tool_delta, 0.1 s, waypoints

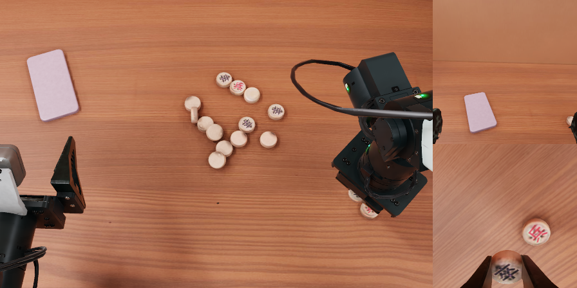R 202 652 250, 2 99 10, 71 6 -70, 23. L -221 514 250, 4 6 100, 100 -1 -4, 91. Camera 707, 0 90 44, 100 0 0

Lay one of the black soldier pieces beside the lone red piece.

R484501519496488501477 L500500500
